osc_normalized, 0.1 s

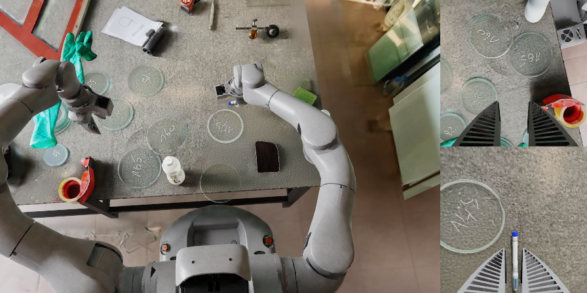R 662 -109 72, 24 4 -97, 96 14 24, 25. L 513 372 237, 0 0 -100, -97 25 0, 47. Camera 27 -13 1366, 32 -1 -95, -5 -100 0

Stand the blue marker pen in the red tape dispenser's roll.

[0.001, -0.003, 0.000, -0.002, -0.002, -0.004, 0.58, 0.000, 0.000, 0.000, 0.000, 0.000, 0.000, 0.22]
